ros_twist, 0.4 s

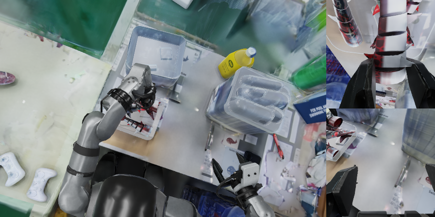R 167 -280 212, 74 33 -59, 37 -93 -5, 80. L 322 -14 100, -25 -29 -92, 96 -20 -19, 33. Camera 151 30 843, 21 -13 -97, 16 -97 16

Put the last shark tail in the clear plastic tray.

right_twist: {linear: {x: 0.000, y: 0.000, z: 0.000}, angular: {x: 0.00, y: 0.00, z: 0.00}}
right_gripper: {position: 0.080}
left_twist: {linear: {x: 0.001, y: 0.001, z: -0.002}, angular: {x: 0.00, y: 0.00, z: 0.00}}
left_gripper: {position: 0.000}
